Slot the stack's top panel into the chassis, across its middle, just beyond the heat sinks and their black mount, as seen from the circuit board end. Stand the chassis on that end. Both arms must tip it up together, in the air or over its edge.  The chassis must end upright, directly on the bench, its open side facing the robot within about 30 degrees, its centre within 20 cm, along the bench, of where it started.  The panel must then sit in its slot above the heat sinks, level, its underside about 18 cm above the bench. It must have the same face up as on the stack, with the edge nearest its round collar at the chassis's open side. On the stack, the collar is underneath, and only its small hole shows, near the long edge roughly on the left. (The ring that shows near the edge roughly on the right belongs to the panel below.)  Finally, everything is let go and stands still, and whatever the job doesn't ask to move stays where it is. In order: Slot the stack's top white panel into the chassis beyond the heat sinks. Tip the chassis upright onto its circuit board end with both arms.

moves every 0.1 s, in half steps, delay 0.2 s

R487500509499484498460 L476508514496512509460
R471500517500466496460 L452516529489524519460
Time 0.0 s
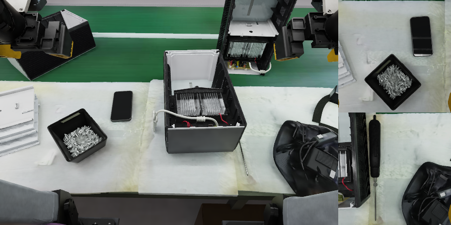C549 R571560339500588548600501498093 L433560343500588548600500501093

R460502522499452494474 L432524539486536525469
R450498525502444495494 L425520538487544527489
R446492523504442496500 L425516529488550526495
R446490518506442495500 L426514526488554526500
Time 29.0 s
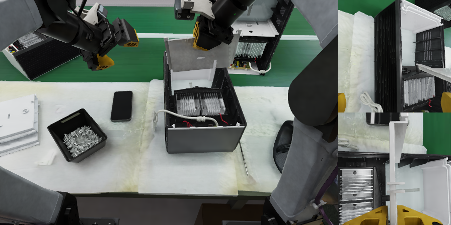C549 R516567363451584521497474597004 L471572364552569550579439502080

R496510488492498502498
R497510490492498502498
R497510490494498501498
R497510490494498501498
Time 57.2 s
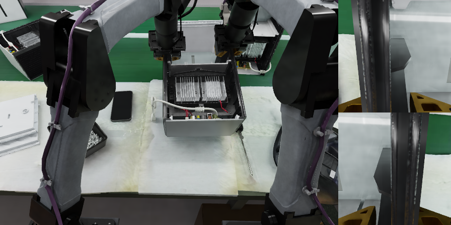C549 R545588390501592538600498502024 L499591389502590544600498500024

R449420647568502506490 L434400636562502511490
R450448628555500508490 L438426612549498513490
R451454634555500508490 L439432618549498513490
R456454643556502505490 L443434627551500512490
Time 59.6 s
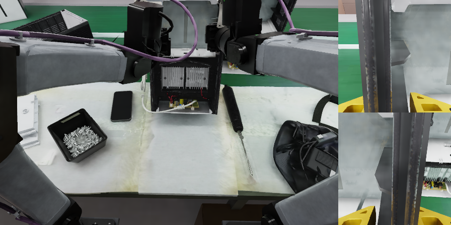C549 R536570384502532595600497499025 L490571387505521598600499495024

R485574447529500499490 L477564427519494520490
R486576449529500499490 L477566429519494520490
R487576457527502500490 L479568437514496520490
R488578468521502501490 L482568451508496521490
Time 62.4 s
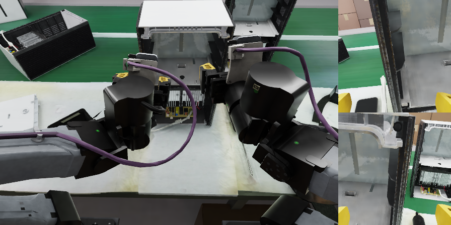C549 R532566342494506600599492506070 L485576345500512599599512498070

R502570477462518505500 L503502458472498494500
R504554485472520507500 L501490466481498489500
R503532501488520515500 L498474483494498479500
R499516516500518522500 L502460495503498471500
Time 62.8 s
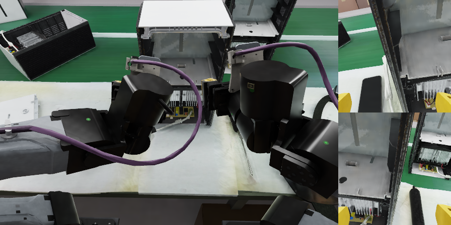C549 R533571336496524597599489507070 L485579339498527596599517497070

R496516522503518523500 L507456501507500470500
R490518525504516521500 L513458504508500471500
R487524527500516518500 L513468504506502477500
R487526527499516516500 L515472504505502479500
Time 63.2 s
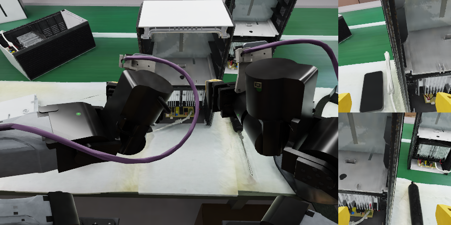C549 R534569333496526597599491506070 L483577337497529596599514499070

R487526527499516516500 L515474504505502479500
R488528529499516516500 L515474504505502479500
R489532528498516514500 L513472504505502479500
R489532528498516514500 L513472504505502479500
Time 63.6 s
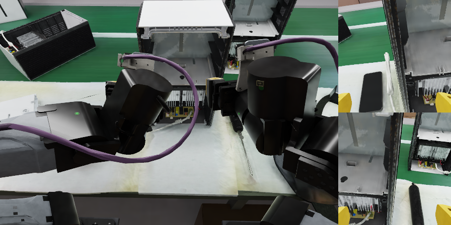C549 R534568333496525597600493506070 L483577337497529596599513499070

R487532527498514514500 L513472504505502479500
R487532527498514514500 L515472504505502479500
R487532527498514514500 L515472504505502479500
R487532527498514514500 L515476504506502481500
R487532527498514514500 L513480504505502484500
R488528524500514513500 L513480503505502484500
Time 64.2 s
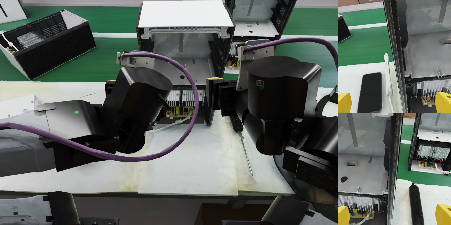C549 R535568333496525597600493506070 L483576337498529596599511499070

R487526522500512513500 L513480504505502484500
R488516520502508513500 L513480504505502484500
R488504515505506513500 L511480504505502484500
R488504515506504513500 L513480503505502484500
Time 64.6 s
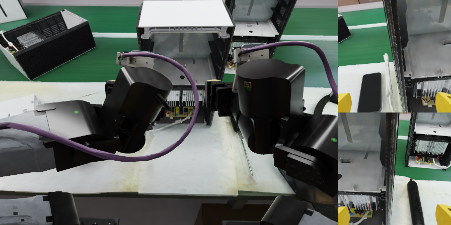C549 R535572335500528596600494501070 L483576337498529596599511499070

R488504515506504513500 L513482503505502484500
R487504513505504511500 L513482504505502484500
R487506513503504510500 L512480505505502484500
R487506513504504512500 L513480504505502484500
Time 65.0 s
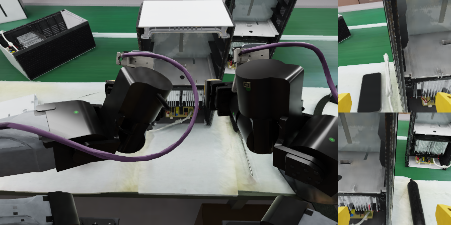C549 R535571335500527596600495501070 L483576337498529596599511499070

R487504513504504512500 L513480504505502484500
R487504513505504511500 L513480503505504484500
R487504513504504509500 L513482504505502484500
R487504513504502509500 L513482504505502484500
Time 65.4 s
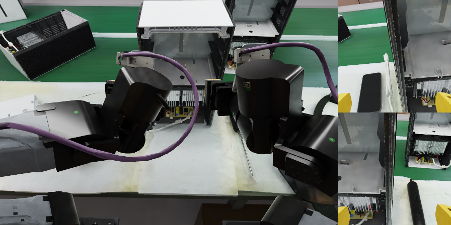C549 R535571335501527596600495500070 L483576337498529596599511499070

R486504512503502510500 L515482504504504485500
R486506512503502510500 L513482504504502485500
R485506514503502510500 L515482504504504485500
R484506513503502510500 L515482504504504485500
R484506513503502510500 L515482504504504485500
R486506512503502510500 L515482504504504485500
R486504512503502510500 L515482504504504485500
R486504512503502510500 L515482504504504485500
R484506513503502510500 L513486503504502487500
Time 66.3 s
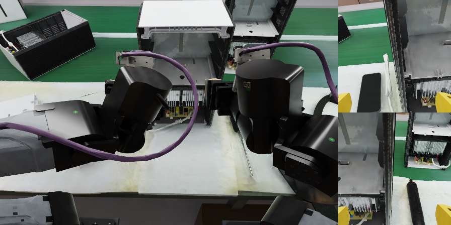C549 R535571335501527596600495500070 L483575337498529596600510499070

R484506513503502510500 L510490502504502491500
R486506512503502510500 L505492502504502494500
R486504512503502510500 L503494501
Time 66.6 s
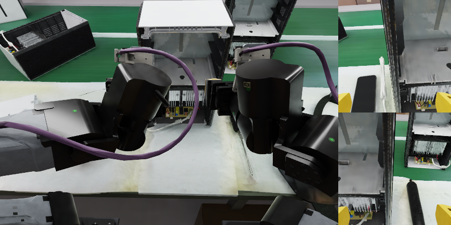C549 R535571335501527596600495500070 L484574338500527596600505498070

done
